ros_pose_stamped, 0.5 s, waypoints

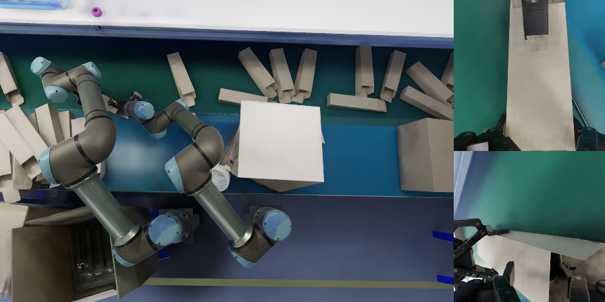R 606 532 41, 36 70 -61, -29 -54 -79, 55. L 662 635 18, -2 -30 -95, -88 46 -12, 70. Camera 61 3 1194, 25 -3 -97, -4 -100 3
right_pose: {position: {x: 0.6055, y: 0.5318, z: 0.0414}, orientation: {x: -0.872, y: 0.214, z: -0.101, w: 0.429}}
right_gripper: {position: 0.0549}
left_pose: {position: {x: 0.6618, y: 0.6355, z: 0.0180}, orientation: {x: 0.507, y: -0.849, z: 0.123, w: 0.086}}
left_gripper: {position: 0.0700}

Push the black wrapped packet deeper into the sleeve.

right_pose: {position: {x: 0.6155, y: 0.5504, z: 0.0392}, orientation: {x: -0.870, y: 0.214, z: -0.100, w: 0.432}}
right_gripper: {position: 0.0554}
left_pose: {position: {x: 0.6618, y: 0.6353, z: 0.0178}, orientation: {x: 0.507, y: -0.848, z: 0.123, w: 0.088}}
left_gripper: {position: 0.0696}
